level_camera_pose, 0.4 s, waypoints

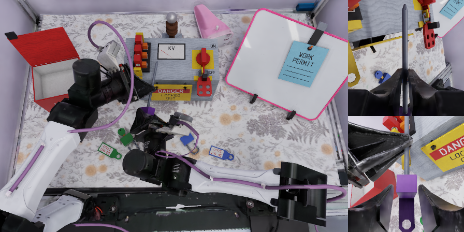R -76 676 230, -6 13 99, 76 64 -4, 36. L -69 661 299, 70 43 57, 63 -75 -21, 7. Camera 893, 0 95 31, 100 0 0
R481669307494513599576564496036 L483665325570543557563425479007

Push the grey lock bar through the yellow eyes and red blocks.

R481669307494513599576564496011 L483665325570543557563425478021
